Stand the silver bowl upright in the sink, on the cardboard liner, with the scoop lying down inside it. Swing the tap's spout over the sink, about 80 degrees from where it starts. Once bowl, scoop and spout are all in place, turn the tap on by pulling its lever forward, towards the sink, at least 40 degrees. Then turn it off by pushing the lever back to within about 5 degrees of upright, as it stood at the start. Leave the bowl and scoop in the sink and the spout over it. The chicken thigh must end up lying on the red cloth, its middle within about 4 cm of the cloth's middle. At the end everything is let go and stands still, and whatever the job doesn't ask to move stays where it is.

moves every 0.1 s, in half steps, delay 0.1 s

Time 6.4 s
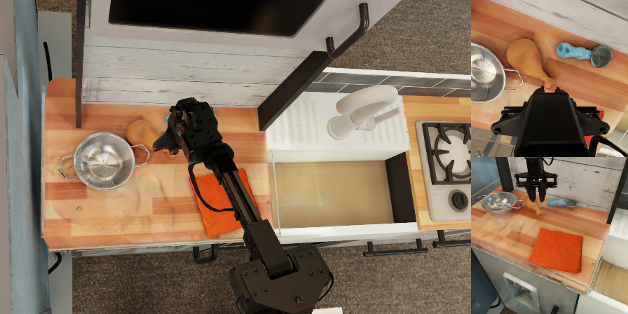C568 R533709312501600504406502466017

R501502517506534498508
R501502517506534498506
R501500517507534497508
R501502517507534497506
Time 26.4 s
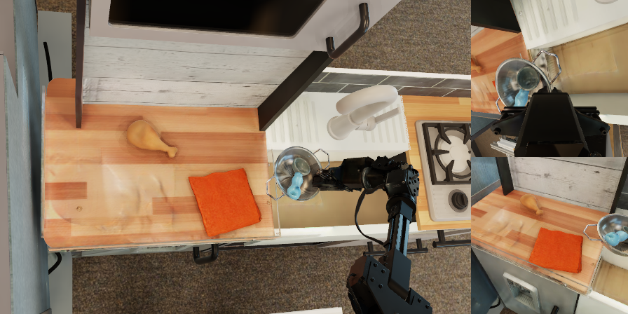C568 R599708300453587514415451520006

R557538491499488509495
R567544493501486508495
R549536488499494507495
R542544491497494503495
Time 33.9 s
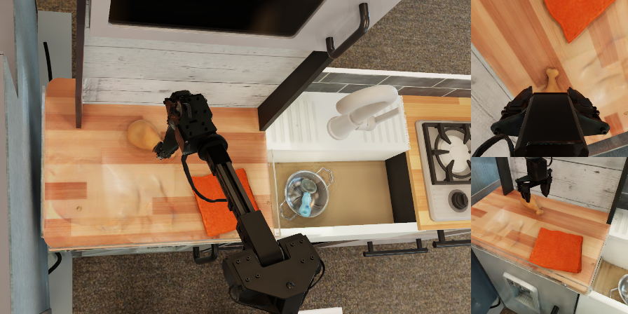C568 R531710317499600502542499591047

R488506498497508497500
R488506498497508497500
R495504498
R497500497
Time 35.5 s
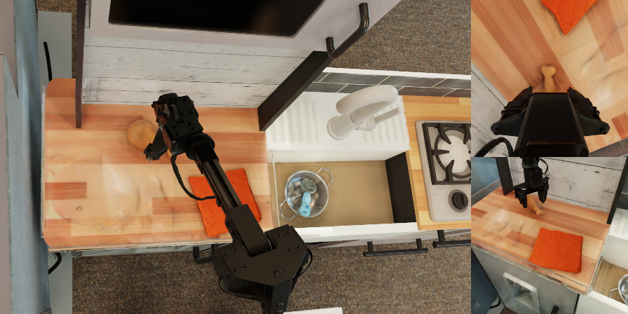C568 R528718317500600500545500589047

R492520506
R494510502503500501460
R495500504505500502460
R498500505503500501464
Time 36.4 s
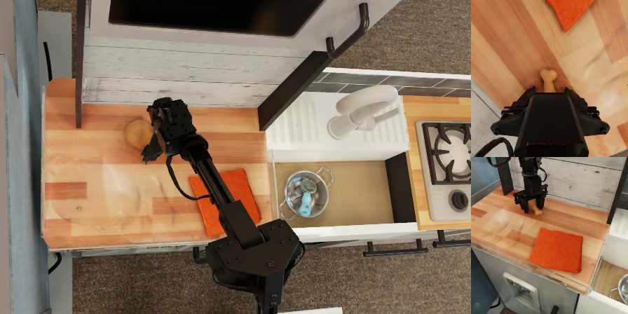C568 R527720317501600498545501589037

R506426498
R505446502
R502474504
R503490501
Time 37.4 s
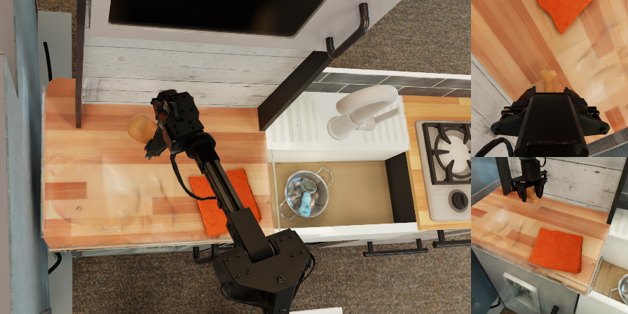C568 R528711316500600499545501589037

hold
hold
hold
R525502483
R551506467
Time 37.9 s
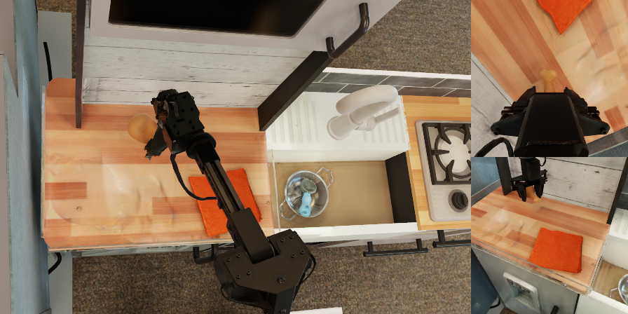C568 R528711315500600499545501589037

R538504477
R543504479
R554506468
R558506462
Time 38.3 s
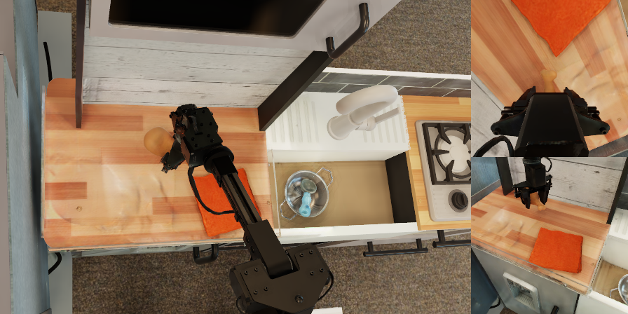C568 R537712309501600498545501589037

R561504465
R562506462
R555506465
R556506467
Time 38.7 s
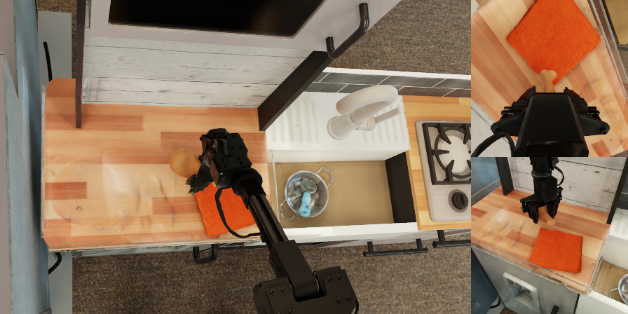C568 R548712301501600498545501589037

R558508464
R550508470
R542512475
R534514479
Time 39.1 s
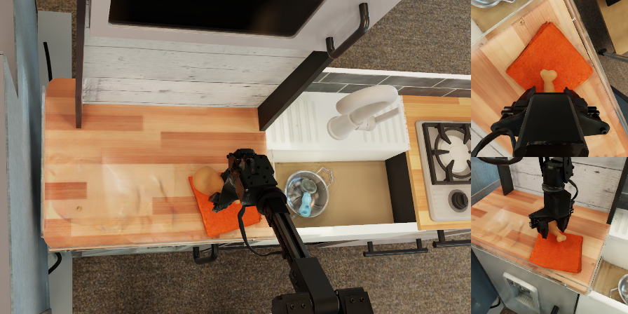C568 R557713296500600499545501589037

R530514478
R525512483
R517510488
R510514493
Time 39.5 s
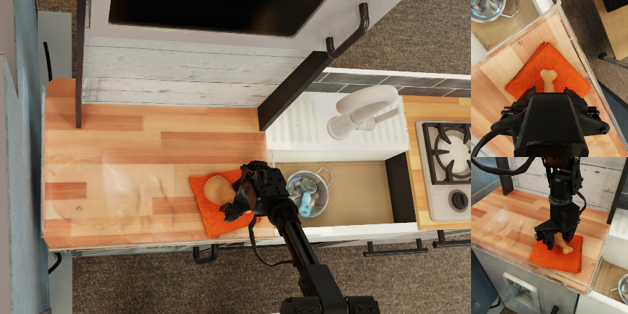C568 R562715292500600499546501589037

R506516498
R505518496
R506522493
R503522492
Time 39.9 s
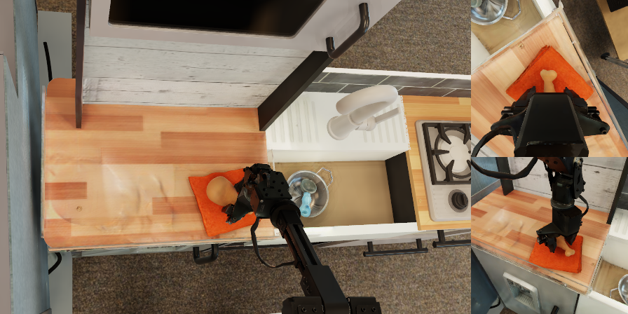C568 R563716293500600501546499589037

R503522492
R501518493498500501515
R502512495498500501515
R502510495500500500512
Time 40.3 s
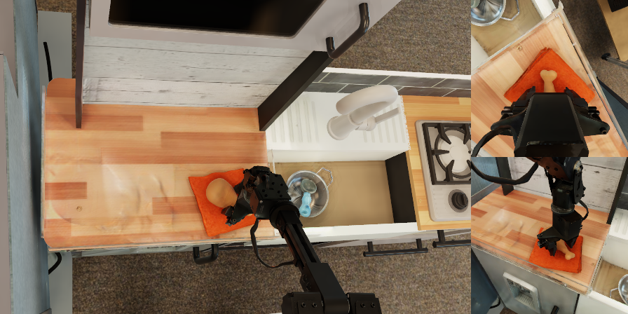C568 R563718292500600501546499589048

R502512495
R500510496
R502510495
R502508495
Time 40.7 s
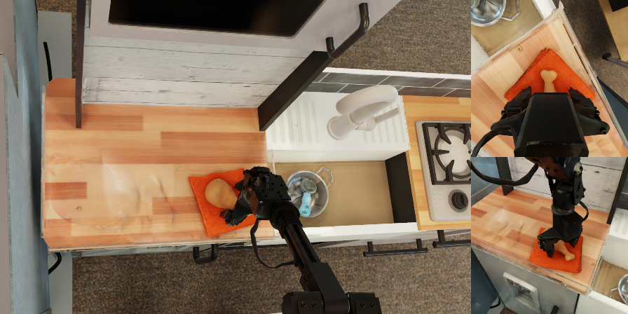C568 R563719292500600501546499589050

R501504497
hold
hold
hold
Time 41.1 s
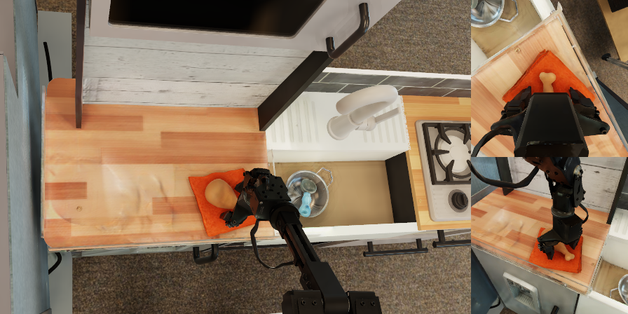C568 R564719292500600501546499589050

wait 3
R505470507501496497500
R509440511501494497500
R527416528504486489500
R545398553512476482500
R541392550512472482500
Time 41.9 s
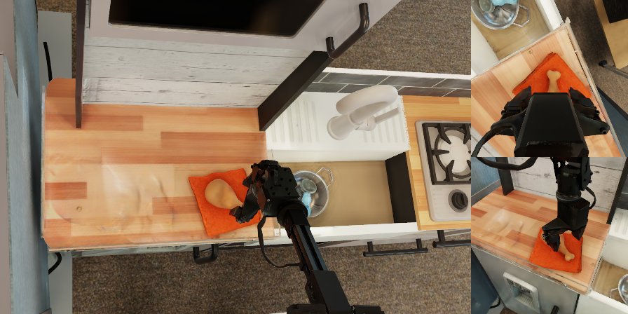C568 R568707296506600501535496594050

R535388541511470484500
R540392542511470484500
R548396547510472483500
R558410549509474481500
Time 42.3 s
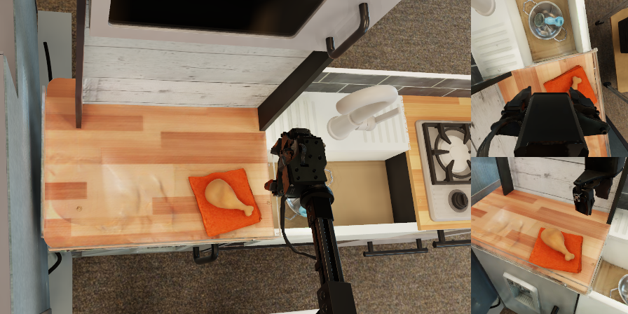C568 R575688305516598510510489599050

R564418553509476481500
R567432554507478482500
R569446555505480481500
R564460548503484481500
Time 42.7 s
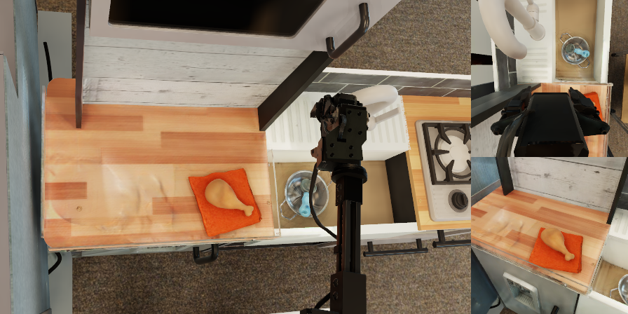C568 R588673317526594521488481597050

R558468545503488486500
R547478532500492489500
R541490530500492489500
R538496527501492491500
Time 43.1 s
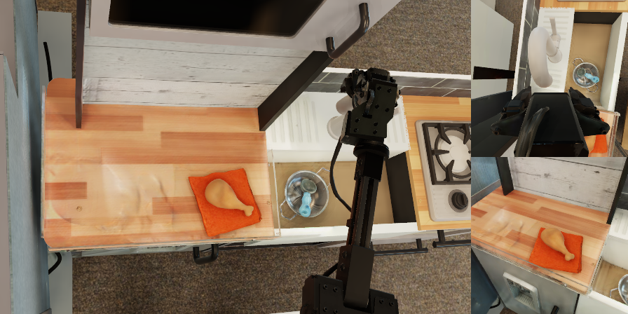C568 R597668325532591527477480595050

R534500524499494494500
R530500520499496494500
R520506511
R511514506
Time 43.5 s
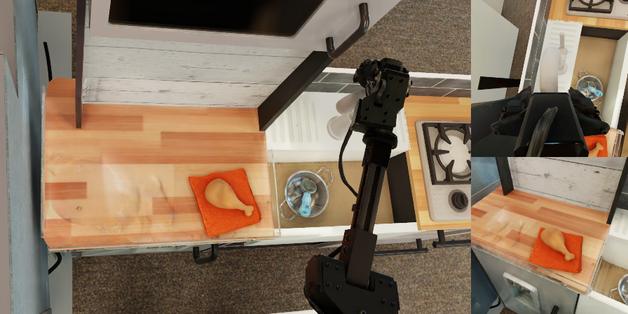C568 R603670329534590527473482594050

R509510505
R508506508
R509508507
R509506507
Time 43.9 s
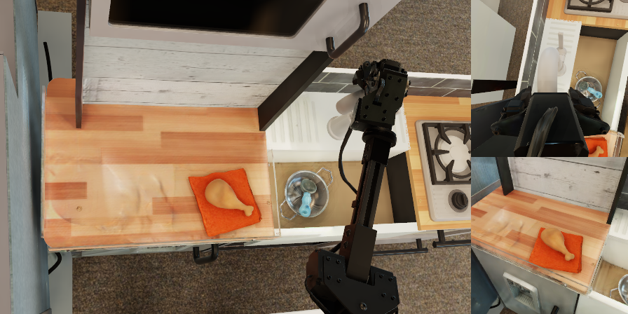C568 R604673330534590526473483595050

R509506505
R504500505
R502498504
R501496502
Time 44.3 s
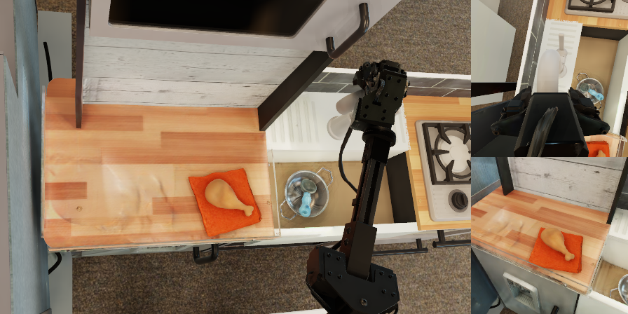C568 R605674330534590526473483595050

R501494502
R501496502
R501494502
R501494502
R501496502
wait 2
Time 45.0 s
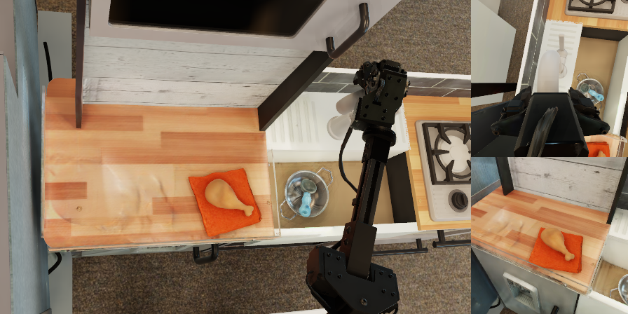C568 R605674330535590527473482595050

hold
R500498500502500499470
R500500500502500499470
R499500498500500500483
R499498498500500500493
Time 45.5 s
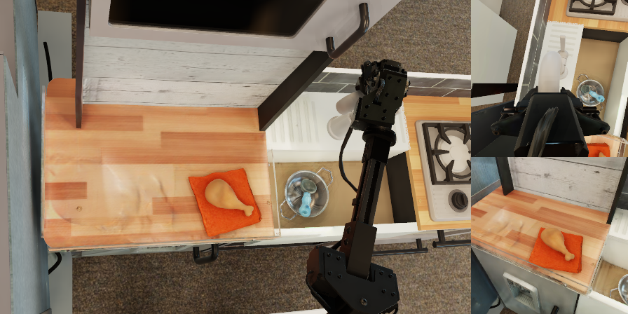C568 R605673331535590527472482594028

R500500500500500500493
R500500500500502500493
R501500493500484500490
R504502485500466500490
R507500482500464500504
R509498481501464502500
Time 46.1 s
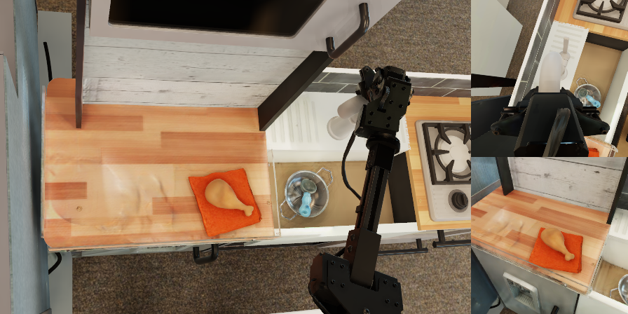C568 R605673329531589533455483588027

R512498482501464502500
R514500481501464502500
R514500483501464502500
R515500485501466502500
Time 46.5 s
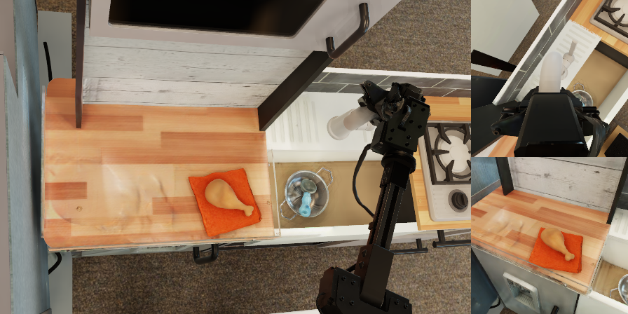C568 R607673325520590540431483571027

R515498485503466501500
R518500486503464501500
R520498487501466502500
R519500488502468504500
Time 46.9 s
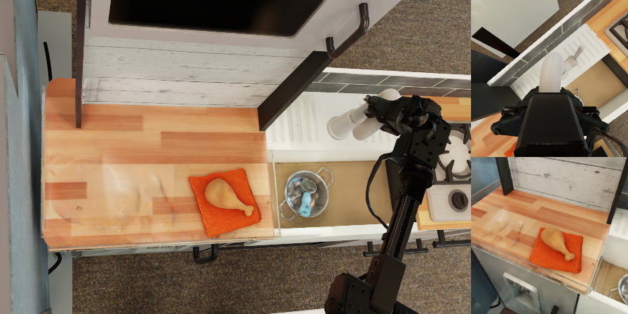C568 R609673322508589545414484548027

R519500489502466504500
R521498489500466504500
R522498490500466504500
R523498492499466503500
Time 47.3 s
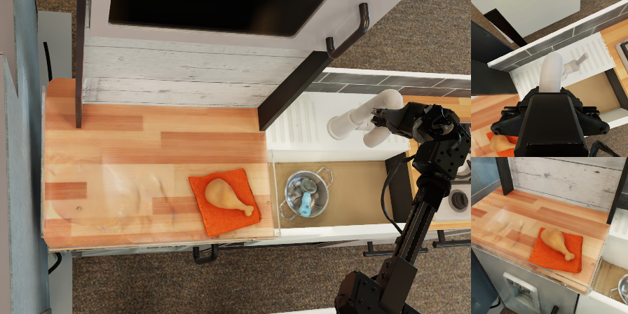C568 R612673320495589546404484522027

R515500495500482504500
R512500497500484504500
R514500496499476503500
R515500495500480504500
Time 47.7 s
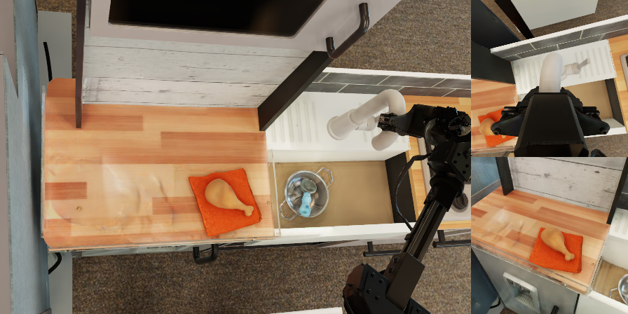C568 R614673319487589543401484504027

R514500498500480504500
R517500499500474504500
R517500499500478504500
R509500501502492504518
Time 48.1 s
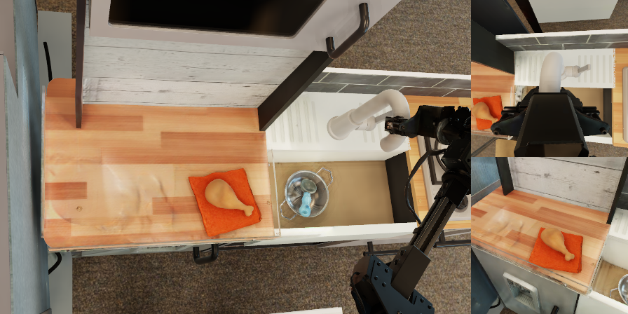C568 R617673319479589540402484485027

R504500500502500504518
R504500498499502503511
hold
hold
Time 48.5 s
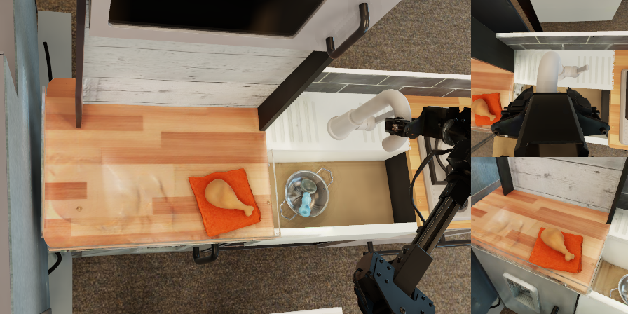C568 R618673318479589540402484486044

hold
hold
hold
hold
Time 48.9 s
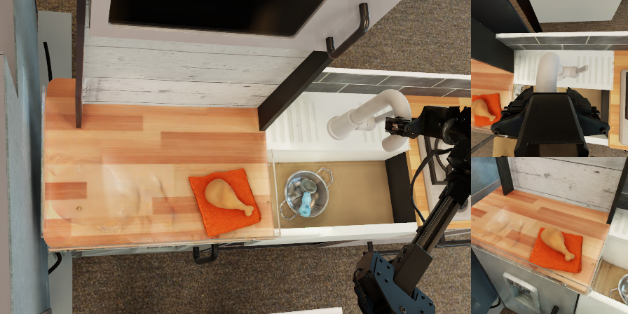C568 R618673319479589540402483486044

hold
hold
hold
R506474489
R513452479
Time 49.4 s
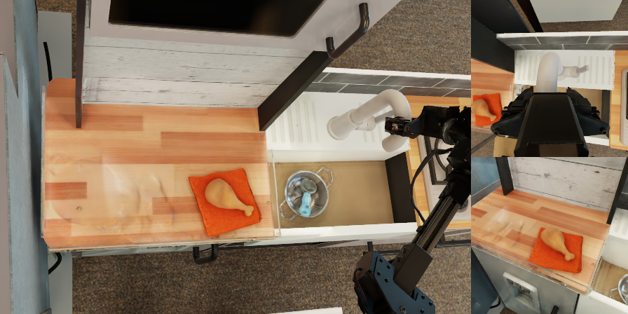C568 R617672318477589539403482485044

R542456482509494492500
R568472486513490484500
R556492489508492488500
R547526504509494492495
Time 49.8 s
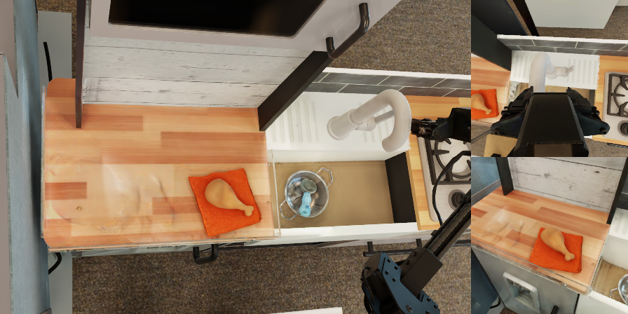C568 R627665315482588544402489482044

R545544518516488491495
R542544521516490491500
R530554524515496495500
R519560529521498498500
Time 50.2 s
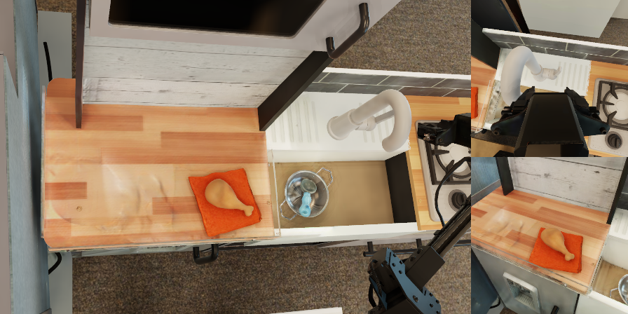C568 R634673319482583552404496474039

R507556527517496499500
R501562528512496502494
R497562534513498501494
R494554527509498501500
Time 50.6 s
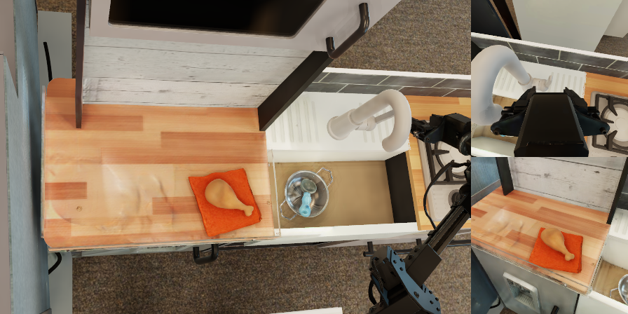C568 R635684325481576562404498473034

R491546525504498500500
R489536529
R487534530504498498500
R487530525
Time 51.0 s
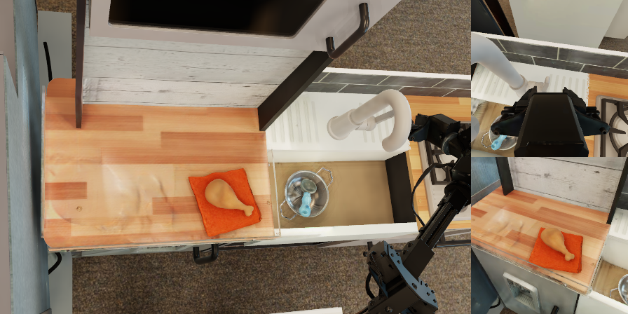C568 R634692329480575563404496473034

R492520521
R493512518505498496500
R493512518505498496500
R494512516
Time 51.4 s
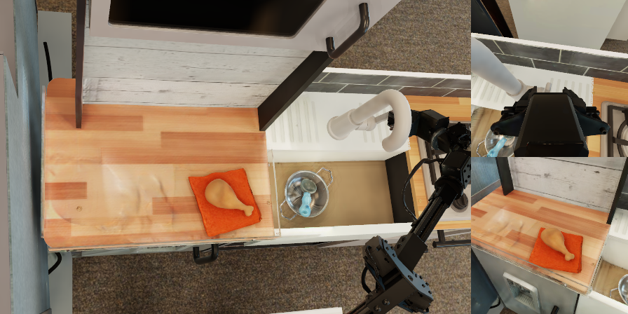C568 R633695331480574564404497473034

R491514515
R494512516
R496506515
R496504511
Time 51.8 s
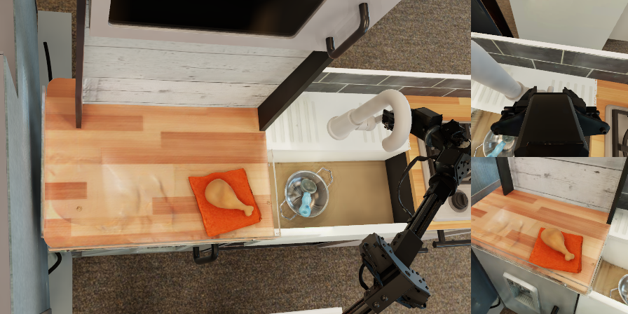C568 R632697333479574564404496472034

R497502508
R500502504
R500500504
R500498504
R500500504
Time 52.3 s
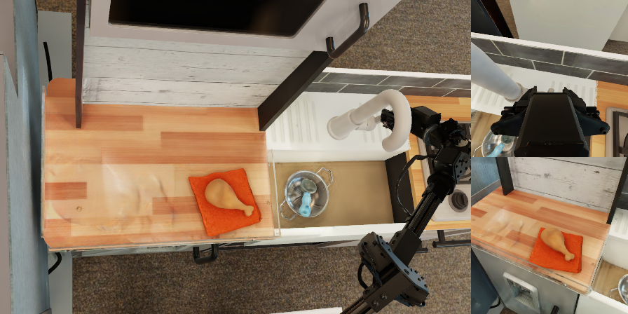C568 R632697333479574564404497473034

hold
R497502503
hold
hold
